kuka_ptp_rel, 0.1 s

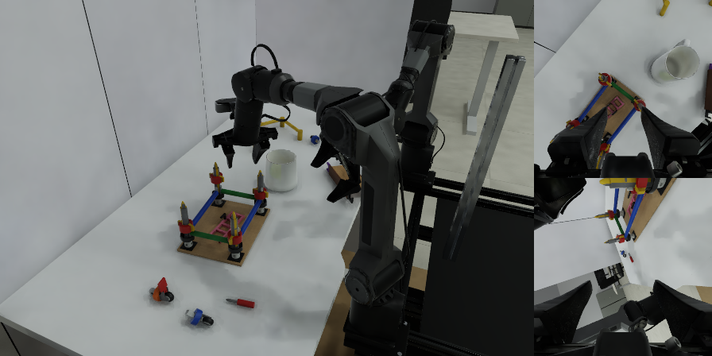R joints 76 93 -43 23 -25 83, 153 111 153, 40 84 -37, -34 -24 -91, 99. L joints -26 97 -86 -3 65 21, 351 123 166, 23 -19 -95, -72 -69 -3, 55. Camera -31 842 643, 34 -77 -55, -91 -41 0

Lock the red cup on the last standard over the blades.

R: GRIP(99.8)
L: PTP_REL {A1 -0.84, A2 0.38, A3 -0.11, A4 1.88, A5 -0.77, A6 -5.58}
L: GRIP(56.3)
